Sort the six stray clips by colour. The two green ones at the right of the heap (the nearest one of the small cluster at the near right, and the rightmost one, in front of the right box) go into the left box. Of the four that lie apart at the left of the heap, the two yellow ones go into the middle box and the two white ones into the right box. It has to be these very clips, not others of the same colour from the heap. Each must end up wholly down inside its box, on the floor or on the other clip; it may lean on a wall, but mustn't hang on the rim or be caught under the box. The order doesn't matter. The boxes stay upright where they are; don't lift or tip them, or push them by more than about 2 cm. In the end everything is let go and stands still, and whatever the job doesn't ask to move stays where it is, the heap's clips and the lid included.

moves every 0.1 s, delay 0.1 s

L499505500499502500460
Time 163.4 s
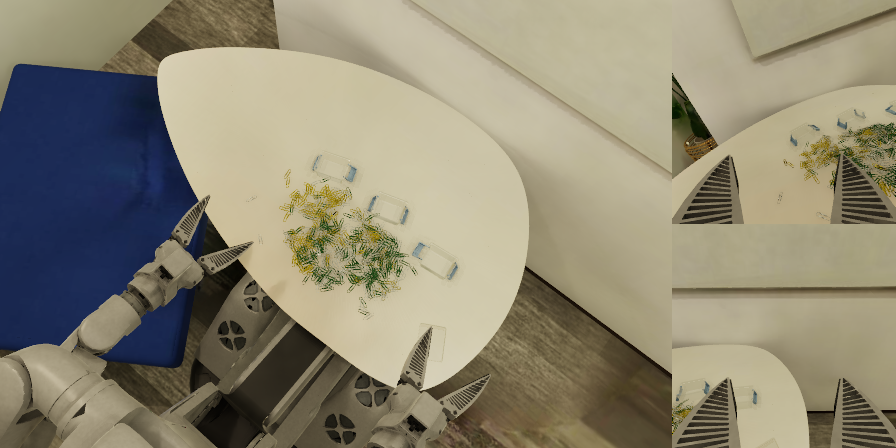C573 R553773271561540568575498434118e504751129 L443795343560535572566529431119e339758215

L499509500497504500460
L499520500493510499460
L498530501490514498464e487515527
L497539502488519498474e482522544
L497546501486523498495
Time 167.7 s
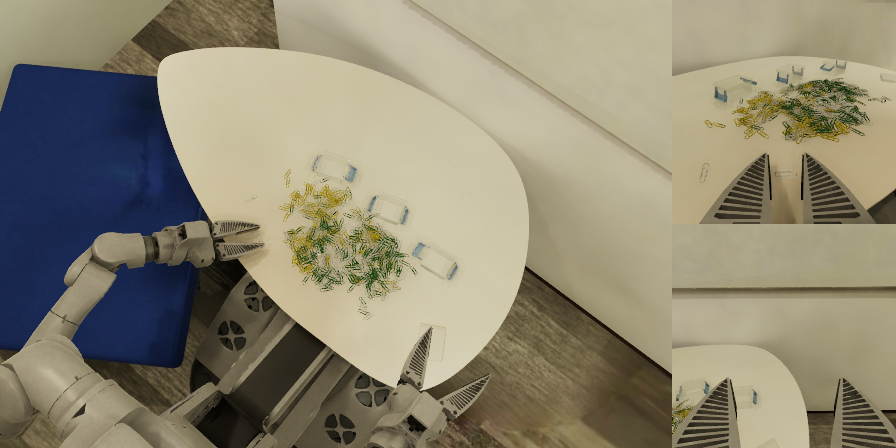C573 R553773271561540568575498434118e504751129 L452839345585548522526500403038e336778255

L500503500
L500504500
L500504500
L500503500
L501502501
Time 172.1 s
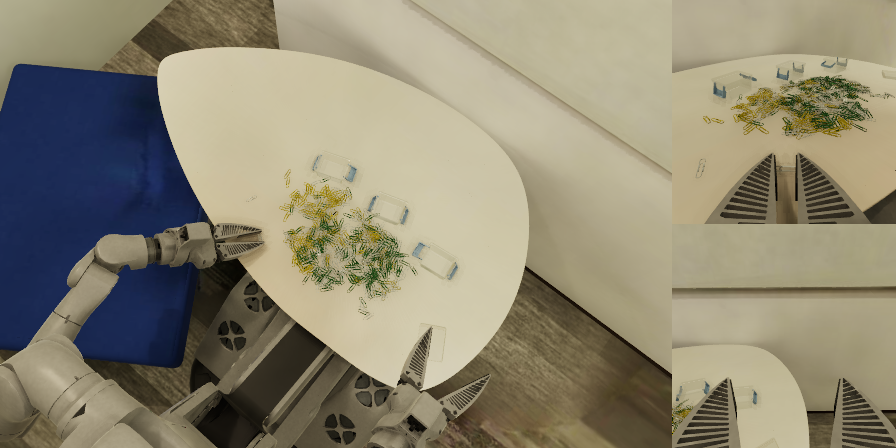C573 R553773271561540568575498434118e504751129 L452840346585548523526500403023e337779255

L500488499
L501492498
L500495498
L500497498
L500498498
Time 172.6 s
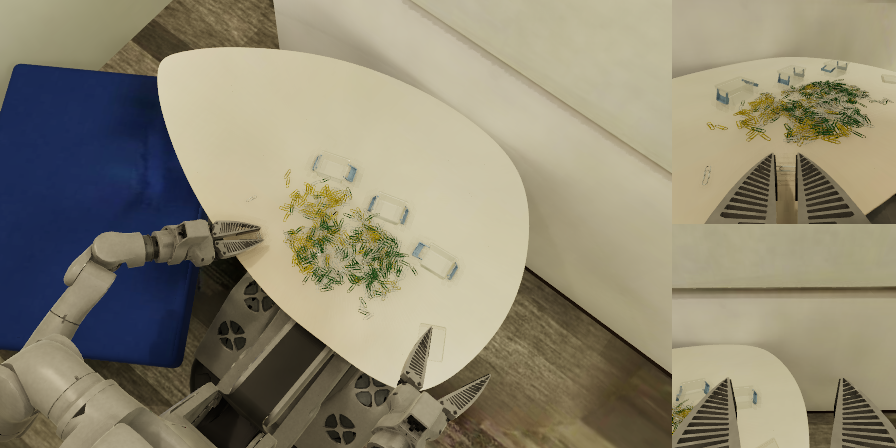C573 R553773271561540568575498434118e504751129 L452837346585548523526500403023e336778255

L500498498
L500498498
L500498498
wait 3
L504499500
L507499499500501500500
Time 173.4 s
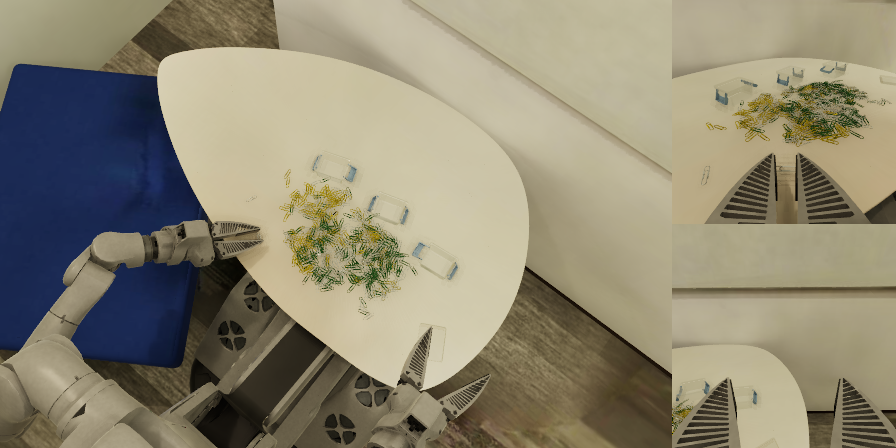C573 R553773271561540568575498434118e504751129 L453837345585548522525500403023e336779257

L516498498500503501500
L523497498500504502500
L532495499501505503500
L538494499501506503500
L542493500501507503500
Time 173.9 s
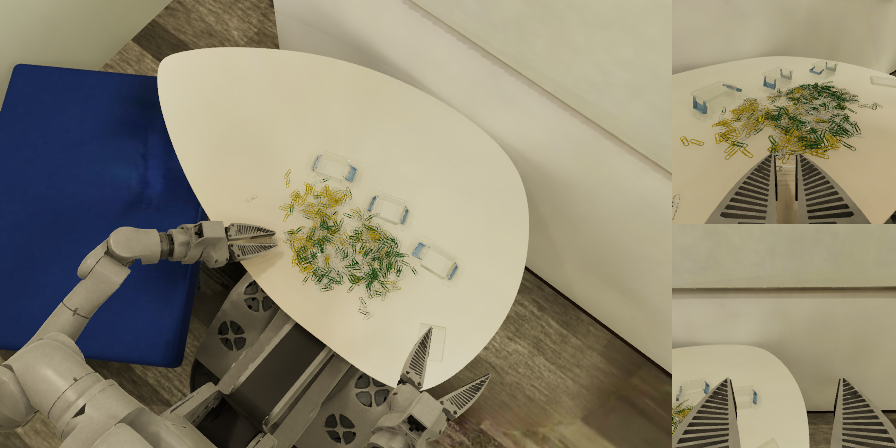C573 R553773271561540568575498434118e504751129 L467836341585551513516499401023e341782267

L545492500501508504500
L545491501501508504500
L543490502502507503500
L540492502502506503500
L539493502501506503500
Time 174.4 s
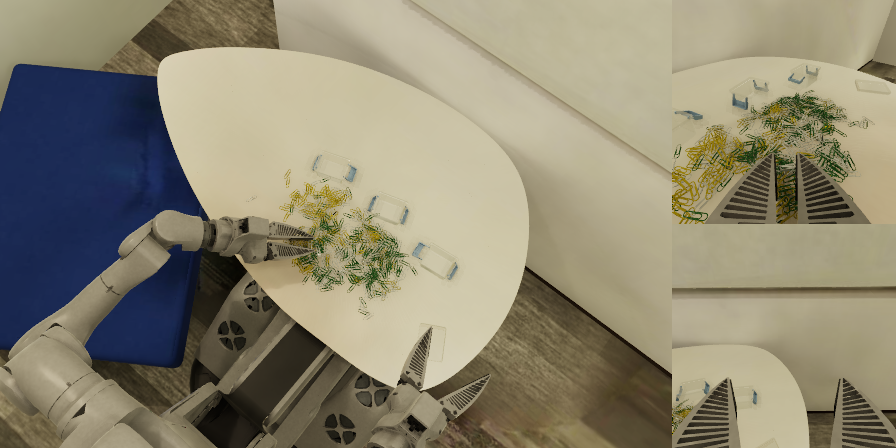C573 R553773271561540568575498434118e504751129 L487833338583556503504499400023e351785285

L537493503501506503500
L536493504502506503500
L536493504502505503500
L535492504501505503500
L535492503501505503500
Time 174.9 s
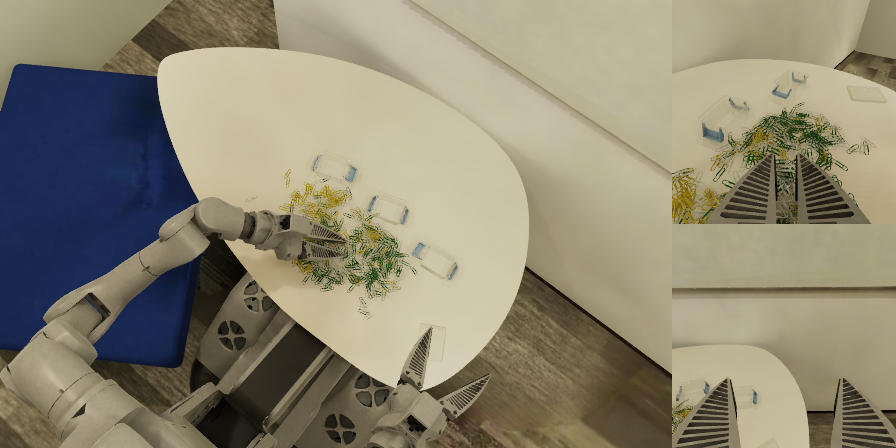C573 R553773271561540568575498434118e504751129 L505831334579560493492499400023e366785301

L535492504502505503500
L534492504502505502500
L534492504502505502500
L535493502502505502500
L535491502502505502500
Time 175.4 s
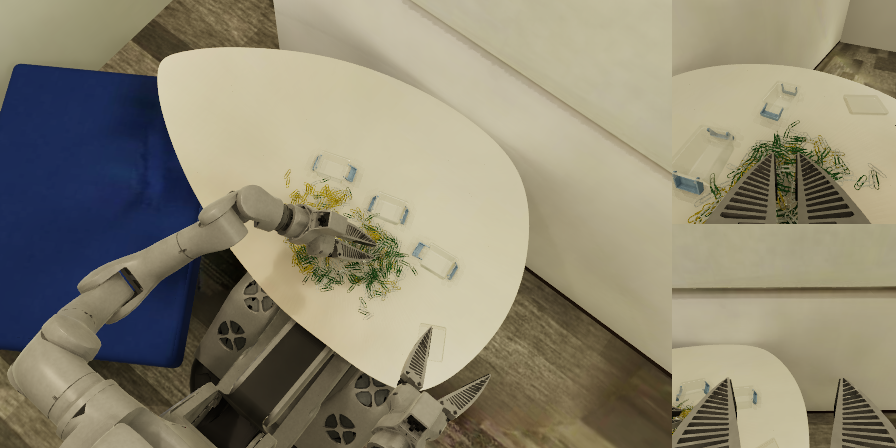C573 R553773271561540568575498434118e504751129 L522830332575564486482499402023e383781314

L534492502501505502500
L534492503501505502500
L534492502502505502500
L534491501502505502500
L533491501502505502500
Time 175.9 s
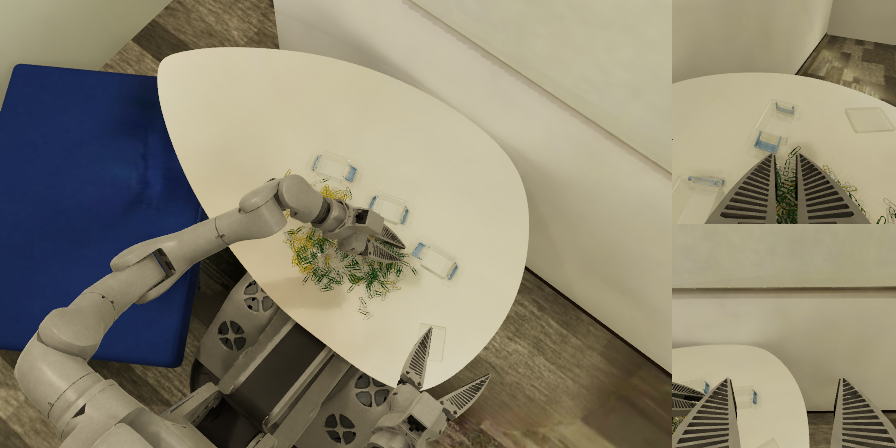C573 R553773271561540568575498434118e504751129 L539828330570568478472499404023e402774322

L532492501502505501500
L530494501502504501500
L529497500502504502500
L526498500502504501500
L523498501502503501500
